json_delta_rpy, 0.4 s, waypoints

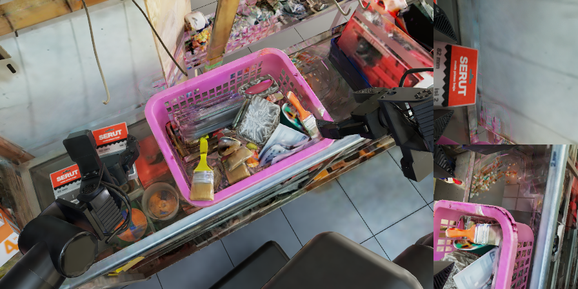R 300 -362 207, 58 -6 -81, 0 100 -8, 103. L 575 93 103, 74 -29 -61, -33 -94 5, 90. Camera 179 48 840, 30 -21 -93, -58 -82 0

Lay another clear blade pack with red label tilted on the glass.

{"right": {"position": {"x": -0.3, "y": 0.5, "z": 0.8}, "rotation": {"roll": 0.0, "pitch": 0.0, "yaw": -0.1}}, "left": {"position": {"x": 21.4, "y": 21.6, "z": -45.0}, "rotation": {"roll": 2.7, "pitch": 3.1, "yaw": 4.8}, "grip": 0.70}}
